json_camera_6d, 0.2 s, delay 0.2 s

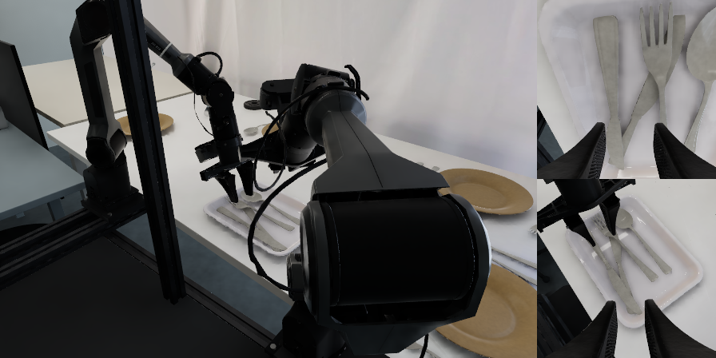R 25 -26 630, -15 33 93, 97 -12 20, 20. L -63 32 834, 21 93 29, 73 -35 59, 36. Camera 510, 0 -87 -49
{"right": {"position": [0.025, -0.026, 0.630], "rotation": [-0.177, -0.937, 0.302, 0.973, -0.120, 0.198], "gripper": 0.020}, "left": {"position": [-0.063, 0.032, 0.834], "rotation": [-0.649, -0.092, 0.755, 0.732, -0.346, 0.587], "gripper": 0.036}}

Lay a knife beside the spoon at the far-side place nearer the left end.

{"right": {"position": [0.025, -0.026, 0.631], "rotation": [-0.178, -0.937, 0.302, 0.973, -0.121, 0.198], "gripper": 0.020}, "left": {"position": [-0.070, 0.045, 0.825], "rotation": [-0.674, -0.071, 0.736, 0.711, -0.336, 0.618], "gripper": 0.036}}
